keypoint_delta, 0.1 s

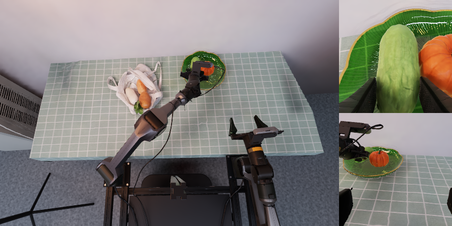R 311 762 212, -10 24 96, 99 -3 11, 98. L 126 883 523, 10 62 78, 99 3 -16, 42. Camera 941, -1 95 30, 100 1 0

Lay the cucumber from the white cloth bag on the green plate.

L499508501459498507542502493
